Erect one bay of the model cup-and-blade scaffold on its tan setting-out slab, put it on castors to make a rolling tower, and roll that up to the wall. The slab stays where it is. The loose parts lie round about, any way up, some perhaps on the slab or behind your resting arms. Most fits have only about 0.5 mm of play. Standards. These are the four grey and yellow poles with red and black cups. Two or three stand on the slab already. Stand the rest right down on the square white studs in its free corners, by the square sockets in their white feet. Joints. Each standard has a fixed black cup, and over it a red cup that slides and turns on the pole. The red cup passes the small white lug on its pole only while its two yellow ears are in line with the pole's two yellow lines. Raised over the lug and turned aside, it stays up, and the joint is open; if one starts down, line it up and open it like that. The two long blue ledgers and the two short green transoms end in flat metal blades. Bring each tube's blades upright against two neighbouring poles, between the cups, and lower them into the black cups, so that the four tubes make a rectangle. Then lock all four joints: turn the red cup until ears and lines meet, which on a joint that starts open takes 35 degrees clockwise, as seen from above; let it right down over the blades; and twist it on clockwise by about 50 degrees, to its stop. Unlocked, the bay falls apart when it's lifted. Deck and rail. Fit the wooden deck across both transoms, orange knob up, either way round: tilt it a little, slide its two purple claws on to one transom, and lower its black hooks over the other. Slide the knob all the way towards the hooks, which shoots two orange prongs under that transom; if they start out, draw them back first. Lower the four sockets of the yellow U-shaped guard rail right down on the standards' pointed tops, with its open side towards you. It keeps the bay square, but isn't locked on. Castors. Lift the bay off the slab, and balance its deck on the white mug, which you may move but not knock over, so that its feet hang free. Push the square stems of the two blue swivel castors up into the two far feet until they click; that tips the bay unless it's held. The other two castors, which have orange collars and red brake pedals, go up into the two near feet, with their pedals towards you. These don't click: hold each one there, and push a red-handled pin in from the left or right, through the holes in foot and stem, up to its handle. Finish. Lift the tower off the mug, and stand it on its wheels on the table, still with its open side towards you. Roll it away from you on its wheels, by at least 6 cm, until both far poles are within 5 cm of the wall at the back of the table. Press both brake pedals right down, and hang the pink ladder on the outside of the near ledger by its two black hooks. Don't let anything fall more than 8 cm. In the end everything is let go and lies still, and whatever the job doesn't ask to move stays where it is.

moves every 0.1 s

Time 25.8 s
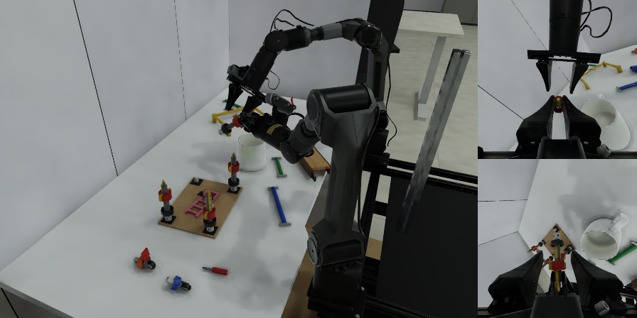C533 R497616486450578462573561529049 L504614477445507583571557542015

L471514502490495491490
L466517499489494488490
L463521498487494485490
L471518499489495488490
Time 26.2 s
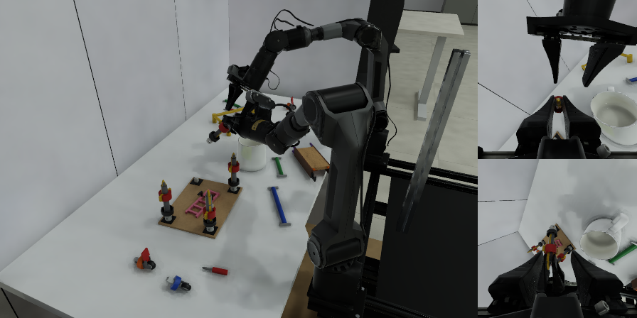C533 R497616486450578462573561529049 L493618477442522578575553541014

L470518496489496486490
L468518495488497483490
L465516492488498479490
L466514489489500477490
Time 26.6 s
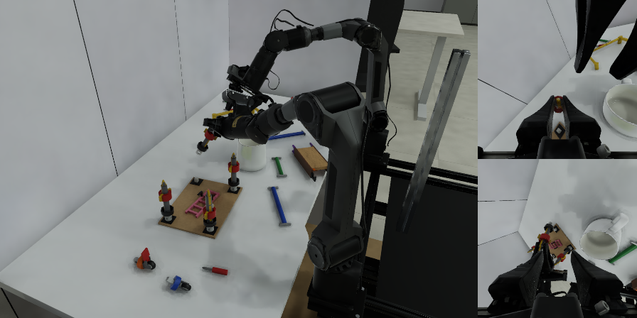C533 R497616486450578462573561529049 L481623475445543571582542538014

L471508486491502476490
L474504484492504475490
L481495482495508476490
L486488481497510476490
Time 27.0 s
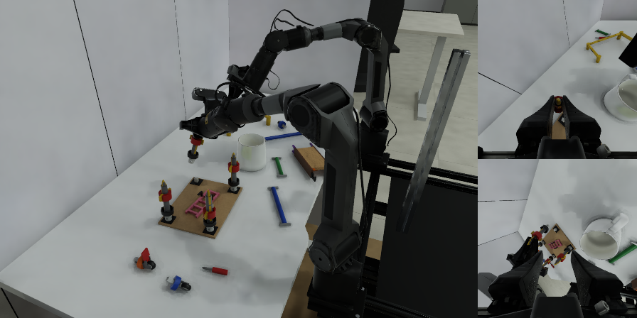C533 R497616486450578462573561529049 L471623469460561568592523533014

L491483477500513477490
L495480474502515478490
L501496483502512485490
L505510493502508491490
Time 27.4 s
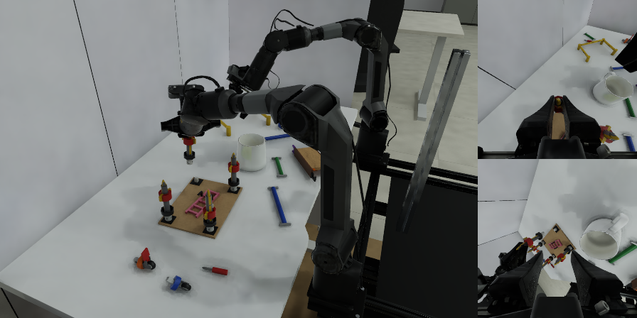C533 R497616486450578462573561529049 L467618461479566572597504524014

L506519501501505495490
L506520501501503496490
L504514500501502497490
L502511500
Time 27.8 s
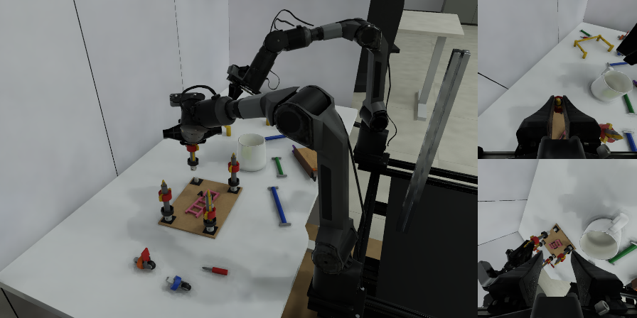C533 R497616486450578462573561529049 L468624462484567572598502520014

L501509500
L502510500
L502511500
L501511500
